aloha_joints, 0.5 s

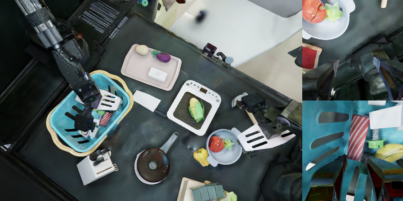R joints -26 -10 51 8 35 43, 99 -210 44, 2 23 -97, 27 -94 -22, 26. L joints -12 -12 29 2 89 25, -31 257 163, 8 29 -95, -79 60 11, 60. Camera 160 6 757, -23 -15 -96, -55 84 0
[-0.201, -0.208, 0.501, 0.031, 1.558, 0.441, 0.99, -0.461, -0.168, 0.896, 0.143, 0.619, 0.754, 0.43]

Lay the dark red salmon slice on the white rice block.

[-0.201, -0.208, 0.501, 0.031, 1.558, 0.440, 1.00, -0.463, -0.174, 0.882, 0.139, 0.623, 0.754, 0.17]
